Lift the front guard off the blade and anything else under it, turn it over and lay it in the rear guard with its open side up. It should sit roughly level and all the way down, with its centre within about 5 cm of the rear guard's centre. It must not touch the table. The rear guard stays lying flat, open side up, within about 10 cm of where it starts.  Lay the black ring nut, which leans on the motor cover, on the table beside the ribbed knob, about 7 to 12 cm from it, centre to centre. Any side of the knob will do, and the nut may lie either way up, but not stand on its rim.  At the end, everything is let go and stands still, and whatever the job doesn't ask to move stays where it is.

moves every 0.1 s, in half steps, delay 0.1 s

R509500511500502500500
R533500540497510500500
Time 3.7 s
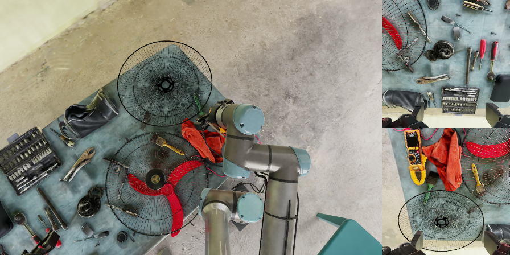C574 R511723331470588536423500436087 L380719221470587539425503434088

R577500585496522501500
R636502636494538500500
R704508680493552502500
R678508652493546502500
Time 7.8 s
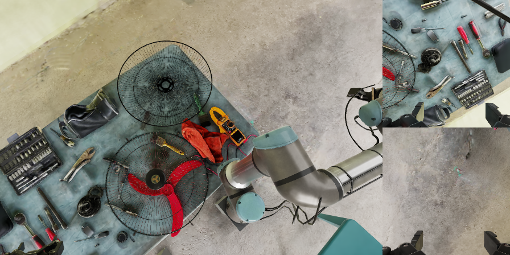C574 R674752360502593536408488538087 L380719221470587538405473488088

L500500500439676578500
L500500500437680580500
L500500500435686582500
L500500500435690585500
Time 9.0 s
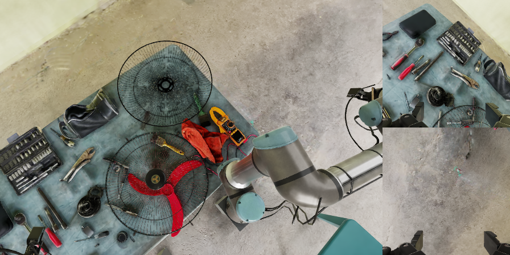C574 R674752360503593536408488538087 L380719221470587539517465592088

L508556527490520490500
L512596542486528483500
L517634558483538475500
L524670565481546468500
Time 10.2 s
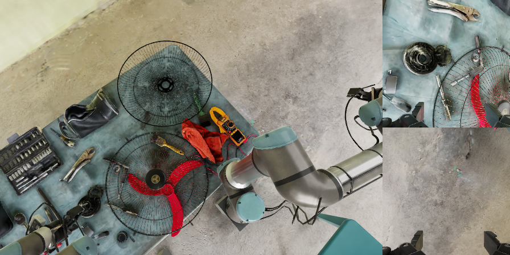C574 R674752360503593536408488538087 L392779237534588534551452571088

L566658486554534444500
L560632480558524448500
L555606478559514454500
L545584476556508462500
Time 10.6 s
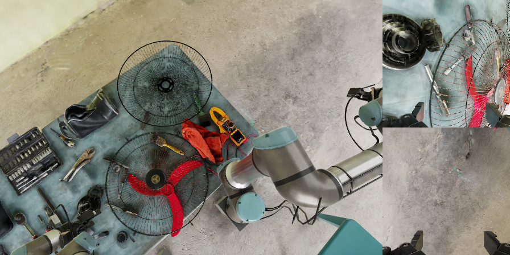C574 R674752360503593536408488538087 L399798235558568545546427551088

L536562477552502469500
L527544481542498477500
L520530485532498484500
L511518491520498491500
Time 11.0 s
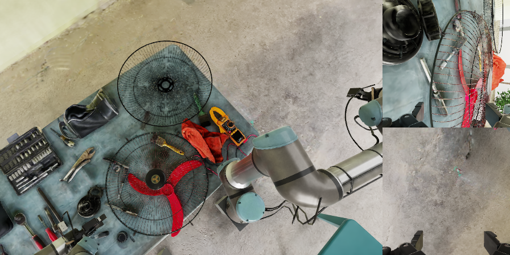C574 R674752360503593536408488538087 L403805233566551555537414536088

L506510494511498494500
L503504497506498497500
hold
hold
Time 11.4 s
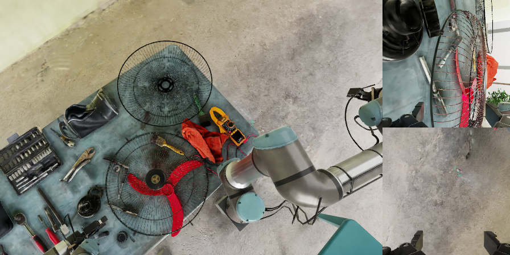C574 R674752360503593536408488538087 L404807232567546559534411530088

hold
hold
hold
hold
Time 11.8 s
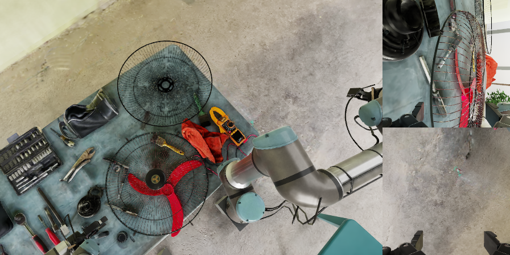C574 R674752360503593536408488538087 L404807232567545559534411530088

L507506507
L516514512
L524520518
L523516517
L526518519
L526518522
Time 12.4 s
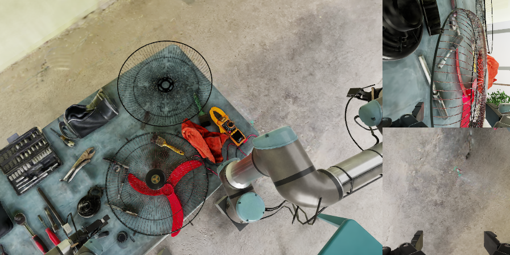C574 R674752360503593536408488538087 L406809233567545559534411530088

L529520525
L523516519
L524516521
L526516522
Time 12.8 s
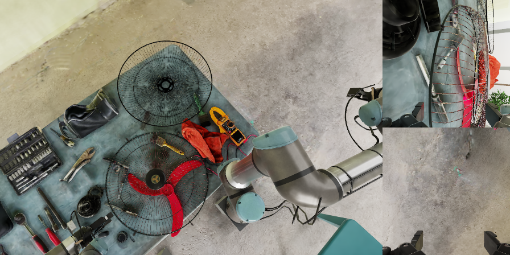C574 R674752360503593536408488538087 L410811236567545559534411530088

L529518525
L524516521
L526516522
L526518522
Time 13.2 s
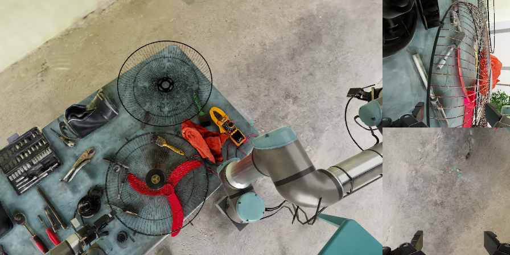C574 R674752360503593536408488538087 L412813239567545559534411530088

L522514518
L520512517
L517510514
L513502510
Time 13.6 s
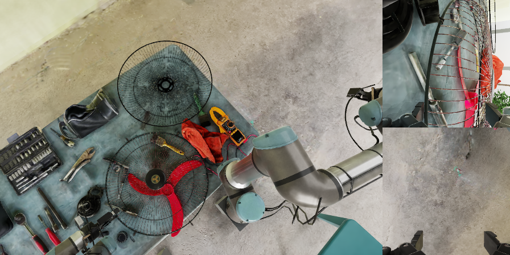C574 R674752360503593536408488538087 L415815241567545559534411530088

L510492507501500499500
L504476504506500494500
L500462500511500488500
L494440497519496480500
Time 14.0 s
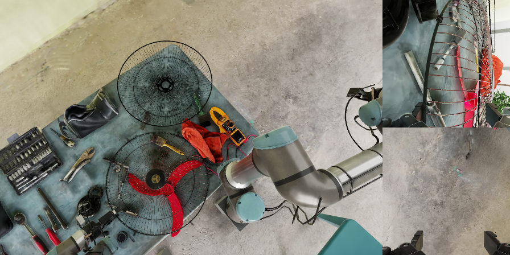C574 R674752360503593536408488538087 L416814242567544559533410530088

L490422496526494473500
L486410495530490468500
L483402495535486464500
L483400495536484463500
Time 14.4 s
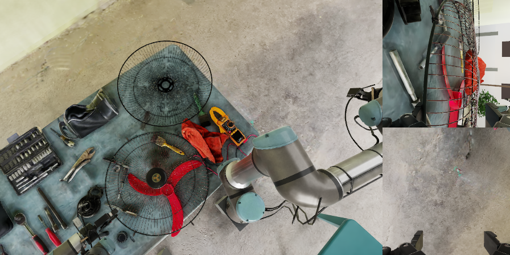C574 R674752360503593536408488538087 L416806241570532564523405522088

L484400496537484464500
L486398495537484464500
L487396496537484464500
L490390496540486464500
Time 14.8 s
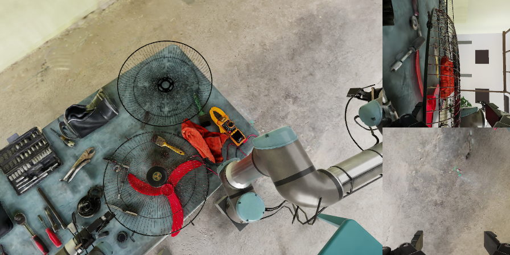C574 R674752360503593536408488538087 L414793241568508573505400506088

L493384496540488464500
L497380497540492464500
L501376499540496464500
L507380501540502464500
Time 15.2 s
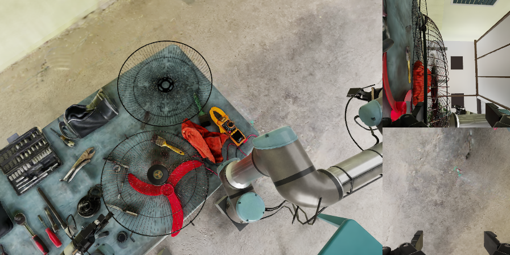C574 R674752360503593536408488538087 L413779240564485575490401489088

L511382505540508464500
L516394507540512464483
L519404510540516464483
L523412517539518462469
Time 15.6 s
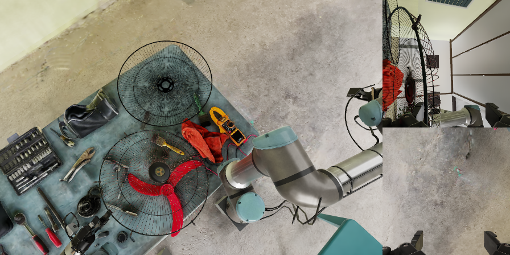C574 R674752360503593536408488538087 L414767241563466570477406475088

L529416522537520464469
L536420529532518467466
L542424535528516471474
L542432537519512480474
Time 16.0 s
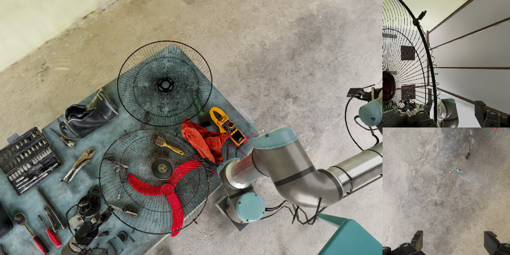C574 R674752360503593536408488538087 L418756243561447559461415464060

L543438539512508487480
L542444537507504493479
L540448536504502496484
L535458530501500499486
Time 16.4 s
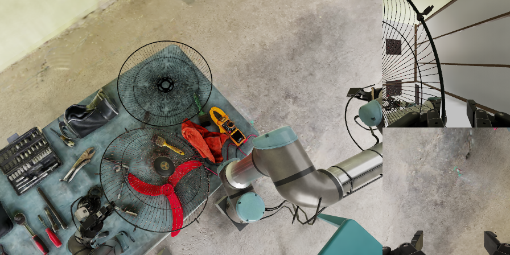C574 R674752360503593536408488538087 L423749248559439553454421460039

L530464526501500499489
L522476518500500500487
L516488512500500500490
L511494508500500500492
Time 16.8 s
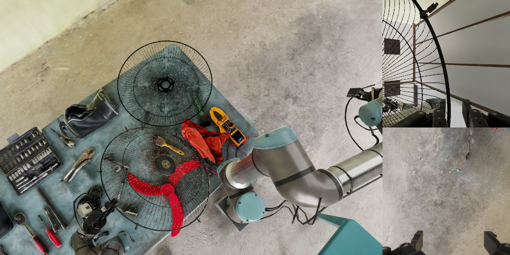C574 R674752360503593536408488538087 L427744251559439552454421460026

L509500505500500500493
L507502504500500500490
L506504503500500500493
L504504504500500500493
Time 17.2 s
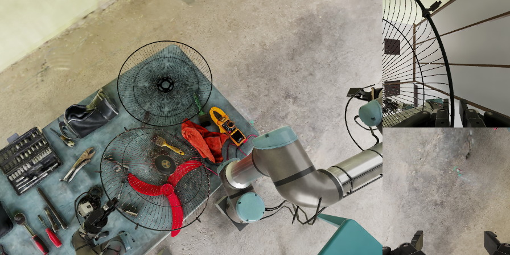C574 R674752360503593536408488538087 L427745252559439553454421460019

L504506504500500500493
L503504503
L503504503500500500488
L501502501500500500488
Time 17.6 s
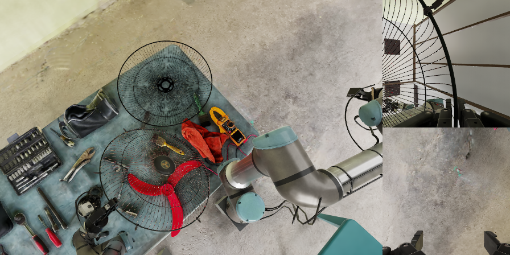C574 R674752360503593536408488538087 L428745252559439553454421460012

L501502501500500500488
hold
L501500501500500500491
L500500500500500500491
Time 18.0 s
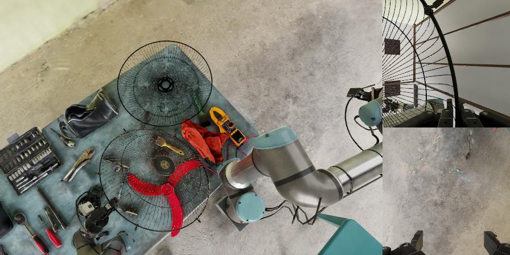C574 R674752360503593536408488538087 L428745252559439553454421460009

L500498500500500500491
hold
hold
hold
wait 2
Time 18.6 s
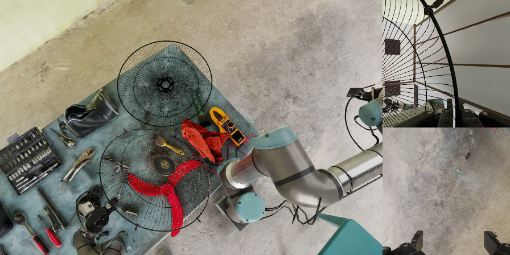C574 R674752360503593536408488538087 L428745252559439553454421460009

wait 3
L496486499
L493470496
L487442493499502501491
L481416490497502503491
L479380491495502509491
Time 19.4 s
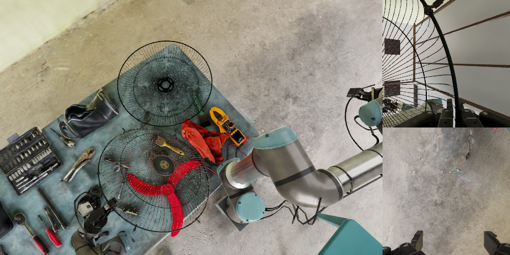C574 R674752360503593536408488538087 L427741252559439553454421460009

L476352491492502511491
L479332499486502517491
L483318506482504522491
L489358506485504519491
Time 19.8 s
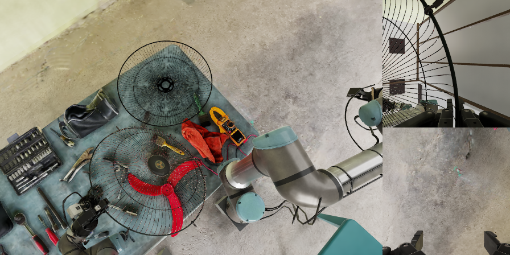C574 R674752360503593536408488538087 L424723251563444554458417464009

L497354514481506523491
L503352523476508527491
L508342530471510536491
L509334534467512543491
